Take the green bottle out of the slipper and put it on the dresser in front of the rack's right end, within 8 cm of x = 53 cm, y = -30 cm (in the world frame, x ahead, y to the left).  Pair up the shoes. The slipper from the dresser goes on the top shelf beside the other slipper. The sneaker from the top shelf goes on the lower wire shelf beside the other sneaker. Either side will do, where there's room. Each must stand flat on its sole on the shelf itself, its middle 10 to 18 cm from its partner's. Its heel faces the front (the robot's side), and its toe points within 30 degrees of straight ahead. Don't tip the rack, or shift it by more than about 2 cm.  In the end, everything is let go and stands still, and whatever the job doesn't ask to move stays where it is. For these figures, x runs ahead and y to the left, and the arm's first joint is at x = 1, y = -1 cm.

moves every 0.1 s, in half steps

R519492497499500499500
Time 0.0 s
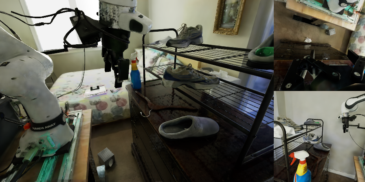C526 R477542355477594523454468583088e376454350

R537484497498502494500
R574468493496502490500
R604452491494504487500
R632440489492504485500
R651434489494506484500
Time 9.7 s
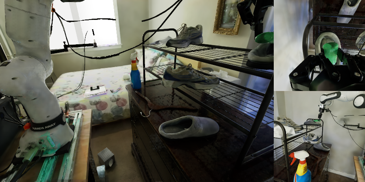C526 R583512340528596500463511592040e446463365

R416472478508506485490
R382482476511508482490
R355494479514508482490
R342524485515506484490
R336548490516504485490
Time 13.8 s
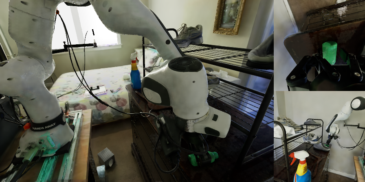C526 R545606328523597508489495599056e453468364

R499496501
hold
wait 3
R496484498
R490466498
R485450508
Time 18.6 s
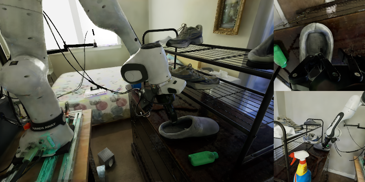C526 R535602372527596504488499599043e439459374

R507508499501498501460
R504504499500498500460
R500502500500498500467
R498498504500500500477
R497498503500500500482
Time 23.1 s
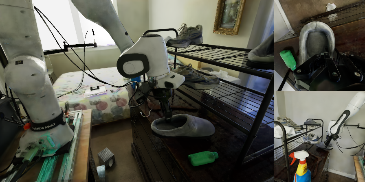C526 R527594367517599499497502600018e429454369

R434378483505546533490
R429358486507548526490
R427342490508546515490
R439332498506538500490
R449326500502532490490
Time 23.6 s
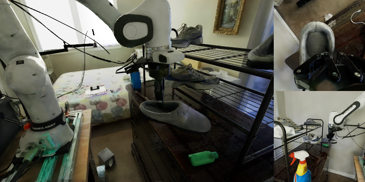C526 R519570364505600497524501597018e410450356

R463324506497524479490
R470324511493520474490
R478328514489514470490
R484332515486510467490
R500348516486502467490
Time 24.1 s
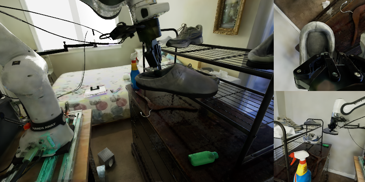C526 R518539366524597491534500594018e388452347

R512364516486496469490
R537386523490486480490
R558404529494476487490
R590422541495464497490
R614434553498454504490
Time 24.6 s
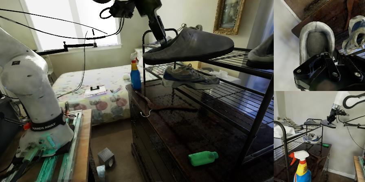C526 R526519371539592492523499597018e386453347

R638450565501448513490
R655462566500444516490
R666476564498444518490
R671484562493446519490
R667502555492450518490
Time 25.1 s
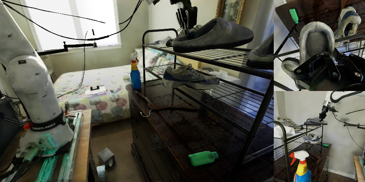C526 R551513380533594505492498600018e410450357

R661516552492454515490
R641532541494462511490
R623544530495468507490
R594540515498476504490
R570534507501482504490
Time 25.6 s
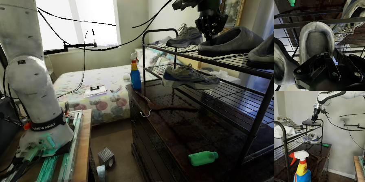C526 R572521386527596507474501596018e434456374

R551522503503488503490
R539514505504490502490
R527504506504492502490
R517500507505492503490
R509498508505494503490
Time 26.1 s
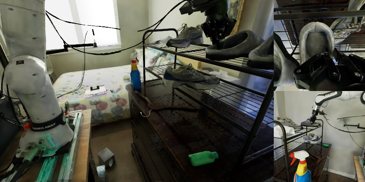C526 R578524386527596507471501596018e440459376

R505498509505494503490
R505498509505494503522
R504498507505494503522
R504498507504496502522
R502500506503498503514
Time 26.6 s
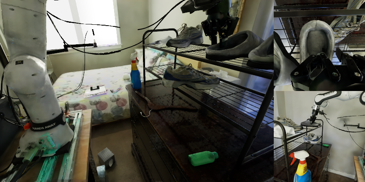C526 R578523386527596509469499595035e441460376

R501504504501498501505
R500504503
hold
hold
hold
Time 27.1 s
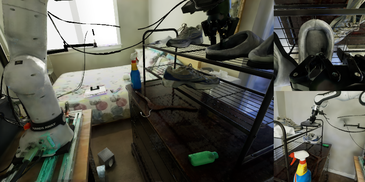C526 R579524387526596510468499595040e441460376

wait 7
R493480498
R489462497
R484444503
R480434507499500499500
R480434531496496496500
R481438554492494494500
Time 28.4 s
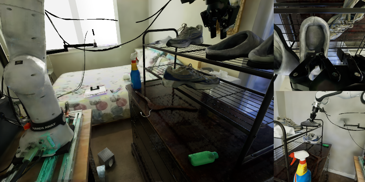C526 R578514389528595512466499594040e439459376

R485442591492492491500
R490446616492490488500
R497450632492488485500
R505454635493486483500
R510458635494486478500
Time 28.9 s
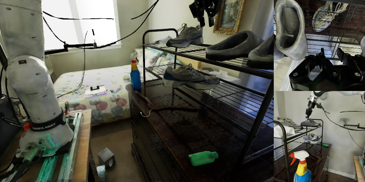C526 R576504412534593513456504590040e436458379

R518462634494486478500
R522468636496486477500
R527472639497486479500
R533480642497488479500
R535484645496488477500
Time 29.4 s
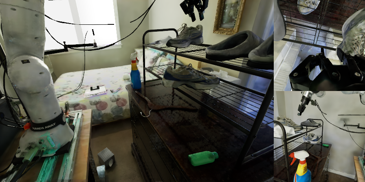C526 R576498436542589518447508585040e436459384

R539494637496490477500
R539500631497492479500
R536506607497496481500
R536508586497498484500
R529504554495500488500
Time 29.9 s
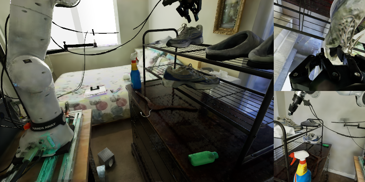C526 R579499459549584522442513580040e441465393

R524500530496502490500
R520496514496504493500
R515494508498504494500
R514494506498504494500
R512496505498504494500
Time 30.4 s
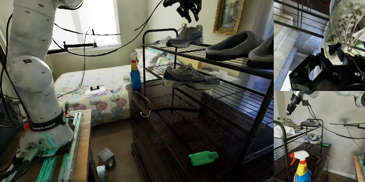C526 R581499461551584521442515580040e442466394

R511500506498504494500
R508500506
R504500504
hold
hold
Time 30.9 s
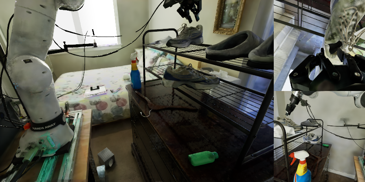C526 R582499463553583520443517581040e443467395

R500498497
hold
hold
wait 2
R507512502501500507500
R515522505499502514500
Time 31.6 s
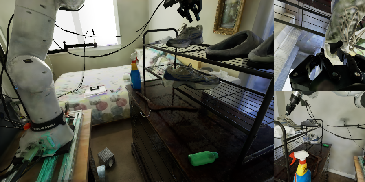C526 R583499462553583519444517581040e444468396

R525538510502502520500
R536550513503502521500
R540556518502500517500
R539558519502498511500
R531550520504498507500
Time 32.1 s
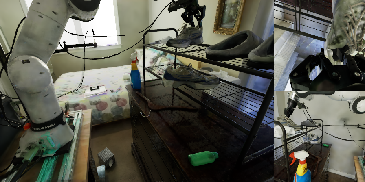C526 R587507463546587517445514582040e452476400

R524542518504496507500
R518530514505496506500
R513522512505496506500
R507512507505496506500
R503510503505498506500
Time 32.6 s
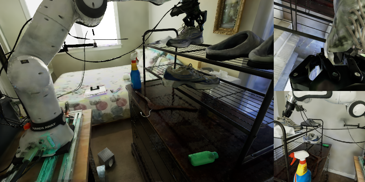C526 R591513466546587517444514582040e456482402

R501512501505498506500
R500512500505498506500
R500512500505498506500
R500512500505498506500
R500510500504498504460
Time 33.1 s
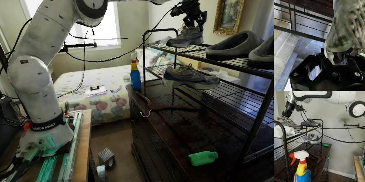C526 R591513466545587518444512582039e456482401

R501510499501498504460
R502508496500498503463
R502506496499498501472
R499496501500498500481
R496494504500498500481
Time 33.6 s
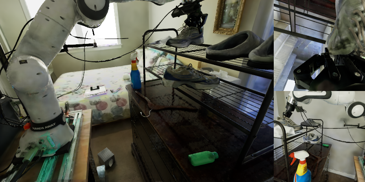C526 R592515465544588519444511582019e457483401

R496494504500498500482
R496494504
R496496504
R496496504
R496496504
R489486502
R480476499
R472466496
R465456491
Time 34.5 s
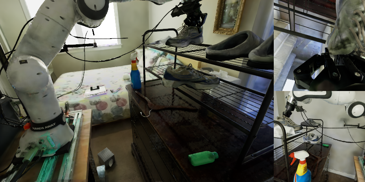C526 R591513466544588519443511581018e457483401

R468460488
R474470483
R480482480
R486490481
R487492482
